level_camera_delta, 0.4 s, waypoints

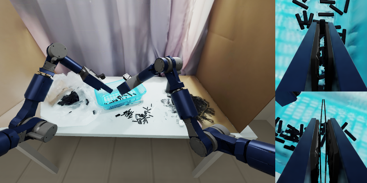R -80 407 512, -52 71 48, 67 0 74, 5. L -161 429 525, 58 79 18, 51 -19 -84, 3. Base. Head 0 40. Camera 522, 0 64 77, 100 0 0

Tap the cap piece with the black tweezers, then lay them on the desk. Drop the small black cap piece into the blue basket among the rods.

R492502510500496500495 L500502508502500497497 B500500500 E500499
